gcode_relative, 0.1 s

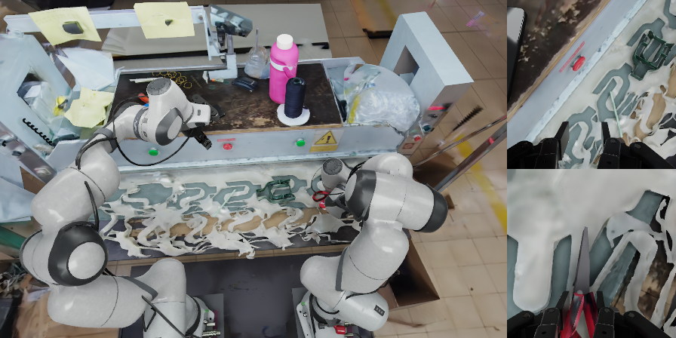R 465 -399 91, 16 -27 -95, -89 -45 -2, 33. L 555 150 416, 16 -21 -96, -79 -62 0, 40. Camera -133 4 1296, 53 -3 -84, -7 -100 -1

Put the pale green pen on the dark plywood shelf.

T1 G91 G1 X0.9 Y5.5 Z11.1 A0.1 B0.1 C0.5 S0.0
T2 G91 G1 X-9.9 Y-1.8 Z-8.2 A0.3 B0.1 C0.7 S40.0
